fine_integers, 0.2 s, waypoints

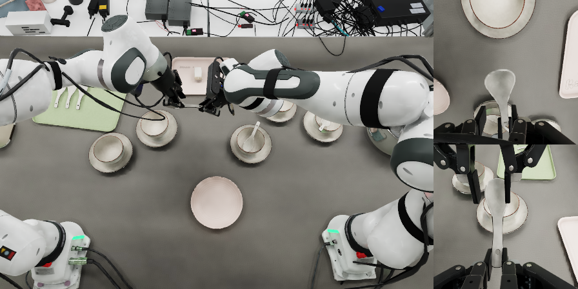R 443 16 216, 4 64 -77, 100 -7 -1, 16. L 444 89 258, -3 -36 -93, 99 -11 1, 36. Camera -52 2 1039, 39 -4 -92, -3 -100 3
44310,1556,21565,-18890,-17612,-6718,1593,44401,8861,25787,21345,19059,-3871,3641

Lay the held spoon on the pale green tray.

44458,1612,21584,-19226,-17691,-6661,1,45389,7582,26183,21057,19357,-4082,3613
